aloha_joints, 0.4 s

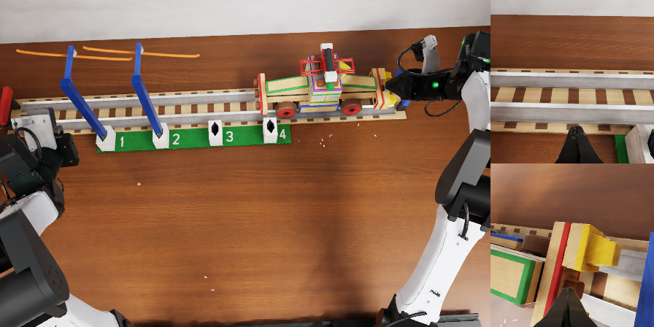R joints -21 139 117 -50 -44 -19, 538 -336 86, 47 57 -68, 23 -82 -52, 0. L joints 28 104 47 26 21 12, 443 413 102, 88 5 -47, 6 -100 1, 0. Camera 29 22 899, 37 -1 -93, -4 -100 0
[0.483, 1.816, 0.823, 0.460, 0.359, 0.212, 0.00, -0.372, 2.418, 2.037, -0.866, -0.772, -0.337, 0.00]

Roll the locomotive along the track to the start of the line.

[0.484, 1.819, 0.823, 0.463, 0.361, 0.212, 0.00, -0.355, 2.380, 1.968, -0.816, -0.767, -0.314, 0.00]
